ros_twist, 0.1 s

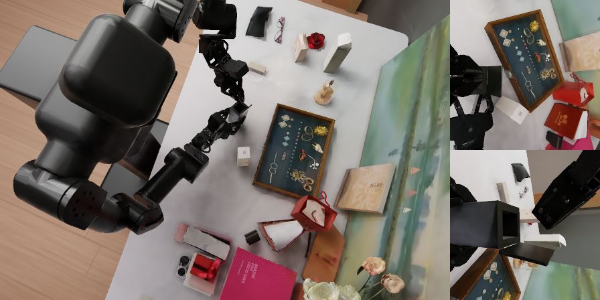R 218 258 108, 39 88 -28, 91 -42 -5, 45. L 213 270 221, 59 -26 -76, -41 -91 0, 4. Camera 341 -170 1198, -10 24 -96, 92 39 0

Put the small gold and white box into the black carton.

right_twist: {linear: {x: 0.000, y: 0.000, z: 0.000}, angular: {x: 0.00, y: 0.00, z: 0.00}}
right_gripper: {position: 0.000}
left_twist: {linear: {x: 0.113, y: 0.109, z: -0.019}, angular: {x: 0.07, y: 0.36, z: 0.23}}
left_gripper: {position: 0.015}
